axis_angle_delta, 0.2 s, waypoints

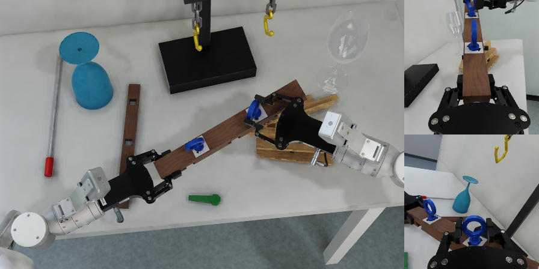R 546 -66 215, 48 88 -3, 82 -44 38, 35. L 502 91 111, 39 -91 9, -90 -40 -15, 34. Camera 93 53 1040, 45 -2 -89, -5 -100 0

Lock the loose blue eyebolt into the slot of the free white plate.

right position: -0.4 0.2 -0.1; rotation: 0.34 -0.29 -0.90 8.9; gripper: 0.0
left position: 0.0 0.0 0.0; gripper: 0.0
